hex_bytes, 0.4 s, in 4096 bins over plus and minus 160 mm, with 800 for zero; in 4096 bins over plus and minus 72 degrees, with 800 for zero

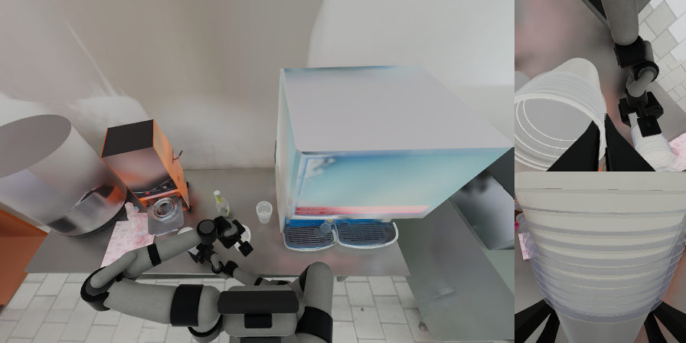R -368 1079 394, -87 6 49, 49 0 87, 71. L -126 865 331, -1 100 -1, -72 -1 -69, 4. Camera 1143, -2 77 64, 100 3 0

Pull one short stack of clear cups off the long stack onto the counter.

800800800800800800A7CAB55F4BEF7EF813802FFF
